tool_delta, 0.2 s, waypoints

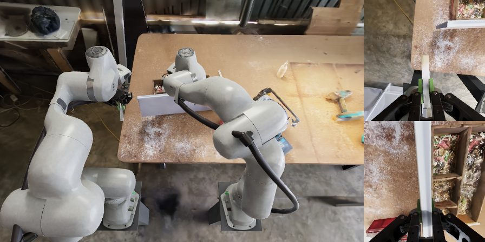R 23 1027 687, -2 100 3, -13 -3 99, 16. L -264 884 533, 0 100 0, 99 0 15, 13. Camera 1229, 1 89 46, 100 -2 0

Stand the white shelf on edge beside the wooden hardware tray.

R496509516501498501484 L500500500500499500487
